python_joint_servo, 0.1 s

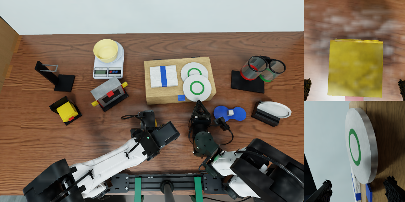R joints 46 94 5 77 45 98, 293 -129 122, 99 -3 -15, -15 0 -99, 49. L joints -58 84 43 -37 -26 -61, 207 67 64, 47 8 -88, 13 -99 -2, 88. Camera 64 34 799, 35 3 -94, 1 -100 -3
right.servo_j([0.803, 1.633, 0.091, 1.343, 0.792, 1.709])
right.gripper.move(0.049)
left.servo_j([-1.008, 1.458, 0.751, -0.648, -0.450, -1.063])
left.gripper.move(0.088)

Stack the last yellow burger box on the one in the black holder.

right.gripper.move(0.050)
left.servo_j([-0.996, 1.439, 0.759, -0.653, -0.429, -1.055])
left.gripper.move(0.089)
